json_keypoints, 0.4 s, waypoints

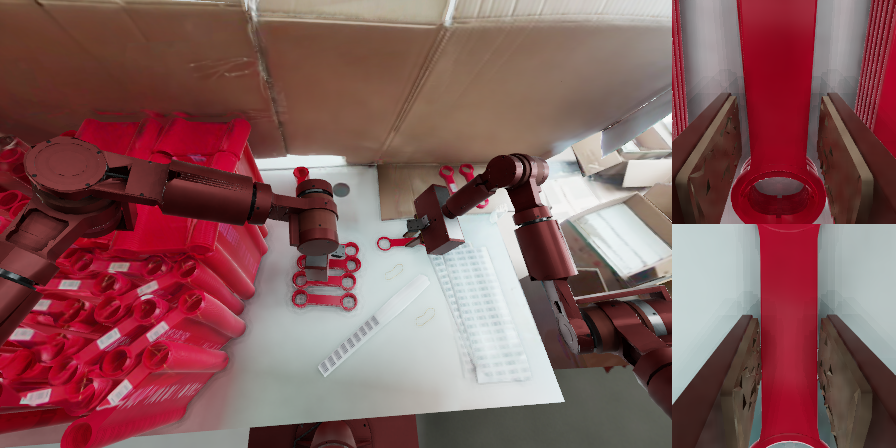R 494 -195 18, -4 37 -93, 100 9 0, 19. L 429 30 31, -1 0 -100, -100 5 1, 26. Base. Head 0 62. Camera 179 -1 688, 47 -1 -88, 0 -100 1
{"right": {"points": [498.0, -239.4, 129.0, 474.1, -196.5, 17.8, 513.2, -192.9, 17.7]}, "left": {"points": [430.0, 30.1, 151.3, 406.2, 31.3, 31.5, 452.4, 29.1, 31.2]}, "base": [0.0, 0.0, 0.000], "head": [0.000, 1.082]}

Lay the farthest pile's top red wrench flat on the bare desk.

{"right": {"points": [498.1, -239.4, 129.0, 483.7, -195.6, 17.8, 503.6, -193.8, 17.7]}, "left": {"points": [430.1, 30.7, 150.0, 409.1, 31.8, 30.1, 449.6, 29.9, 29.9]}, "base": [0.0, 0.0, 0.001]}
